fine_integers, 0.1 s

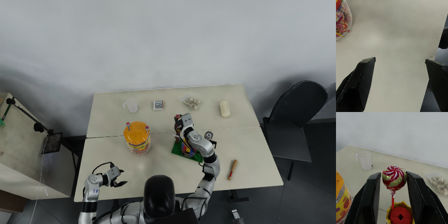R 426 -94 332, 89 41 -19, 41 -91 -1, 26. L 188 207 135, 28 -72 -64, -93 -38 1, 56. Camera -106 -13 1159, 57 -3 -82, -5 -100 0
42558,-9446,33194,-21779,-4632,-18020,2616,18791,20748,13539,20571,-13701,9569,5606

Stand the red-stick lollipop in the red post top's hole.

43355,-10358,31989,-21971,-4470,-18130,0,18792,20752,13550,20566,-13707,9597,5626
